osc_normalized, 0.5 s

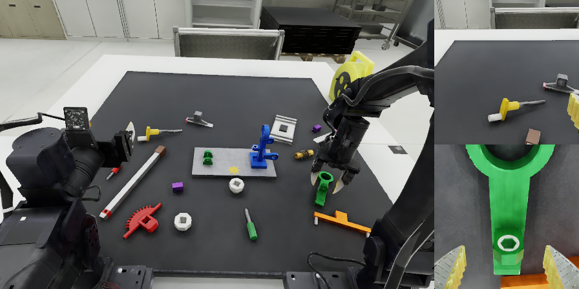R 252 -264 40, -21 12 -97, -45 -89 -1, 49. L 245 273 213, 100 -1 -4, -1 -100 1, 88. Camera -155 38 522, 76 -1 -65, 2 -100 4

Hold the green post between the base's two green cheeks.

[-0.021, 0.010, -0.082, 0.001, -0.006, 0.005, -0.09, 0.000, 0.000, 0.000, 0.000, 0.000, 0.000, -1.00]
